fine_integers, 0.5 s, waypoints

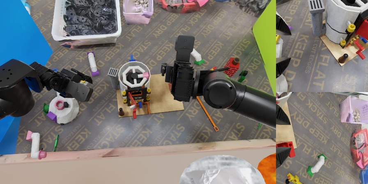R 563 -130 201, 67 -1 -74, -6 -100 -4, 45. L 507 205 137, 29 -29 -91, -82 42 -40, 46. Camera 146 3 873, 42 0 -91, 0 -100 0
56315,-12990,20089,-29143,1155,-11283,4458,50740,20534,13730,-15125,25592,-6192,4570

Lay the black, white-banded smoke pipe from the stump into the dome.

49828,-30257,14954,-29994,4200,-9945,4586,46910,31603,11307,-22705,23598,-3508,6158
